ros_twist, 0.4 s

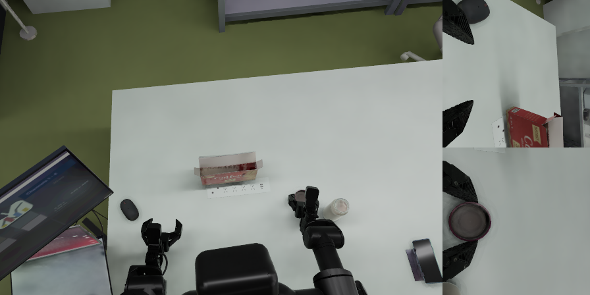R 413 -365 8, 62 -18 -77, -27 -96 0, 67. L 364 237 108, 79 -9 -60, -13 -99 -3, 95. Camera 70 10 1468, 39 -2 -92, -10 -99 -2

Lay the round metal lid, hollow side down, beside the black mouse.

right_twist: {linear: {x: -0.005, y: 0.014, z: 0.099}, angular: {x: 0.03, y: -0.03, z: 0.00}}
right_gripper: {position: 0.027}
left_twist: {linear: {x: 0.000, y: 0.002, z: 0.001}, angular: {x: 0.00, y: 0.00, z: -0.01}}
left_gripper: {position: 0.095}
